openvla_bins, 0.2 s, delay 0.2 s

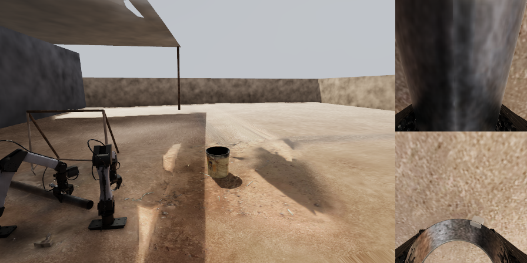R -599 413 1381, 0 98 22, 70 -16 69, 60. L -915 467 1330, 0 98 20, 36 -18 92, 53. Camera 785, 0 -97 -23

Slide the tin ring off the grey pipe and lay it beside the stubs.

132 129 159 133 139 133 147 128 128 128 128 128 128 35
